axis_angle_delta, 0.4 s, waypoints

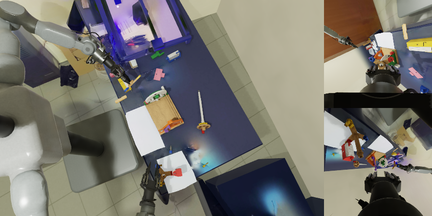R 422 -302 257, 45 81 -39, -76 57 32, 36. L 449 174 205, 44 -81 -39, 27 54 -80, 35. Camera 461 -308 1344, 9 23 -97, 93 -36 0

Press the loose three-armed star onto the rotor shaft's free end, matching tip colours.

right position: 0.4 -5.5 -0.8; rotation: -0.82 -0.54 -0.21 11.8; gripper: 3.7
left position: 0.0 0.0 0.0; gripper: 0.0
